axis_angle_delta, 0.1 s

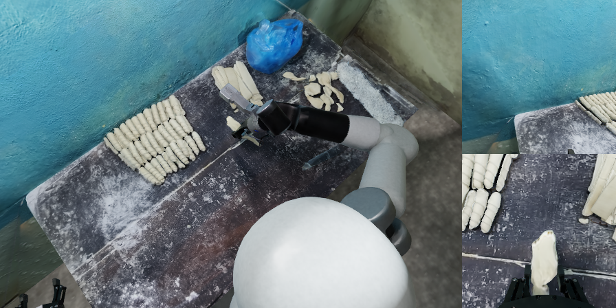R 455 -263 99, 46 4 -89, 11 -99 1, 36. L 395 432 249, 93 -25 -28, -26 -97 0, 69. Camera 133 59 1021, 27 -24 -93, -66 -75 0

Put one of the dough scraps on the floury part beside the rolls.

right position: 1.4 7.6 0.1; rotation: 0.16 -0.40 0.90 6.7; gripper: 3.4
left position: 0.0 0.0 0.0
